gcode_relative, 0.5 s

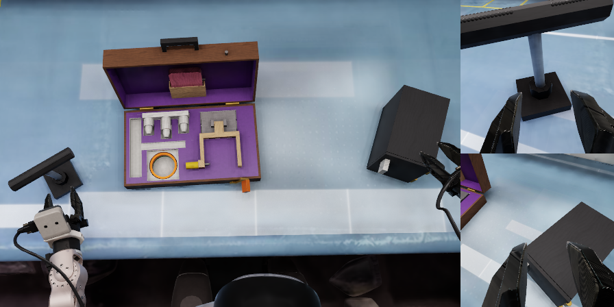R 300 -317 216, 78 42 -47, 47 -88 -1, 32. L 253 375 59, 89 29 -34, 31 -95 0, 43. Camera 98 33 940, 27 0 -96, 0 -100 0

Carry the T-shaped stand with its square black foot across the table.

T1 G91 G1 X0.0 Y0.0 Z0.0 A0.0 B0.0 C0.0 S32.6
T2 G91 G1 X-1.3 Y5.1 Z-1.1 A-0.1 B0.2 C0.1 S42.8
